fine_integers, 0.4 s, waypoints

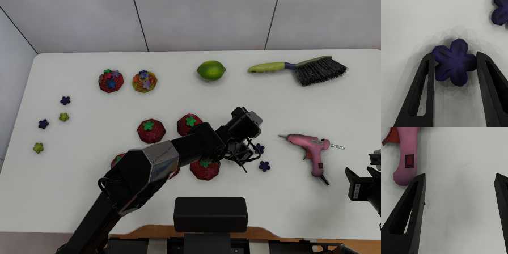R 205 -363 115, 74 2 -67, 3 -100 0, 49. L 307 -91 22, 34 -36 -87, -73 -68 -1, 30. Camera -13 -1 846, 42 6 -91, 2 -100 -5
20512,-36268,11472,-28622,-444,-12611,4886,30672,-9131,2176,26192,-11451,6943,3011

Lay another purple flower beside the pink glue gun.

20498,-36262,11442,-28627,-456,-12630,4998,30661,-9720,1369,25867,-11813,6978,1018
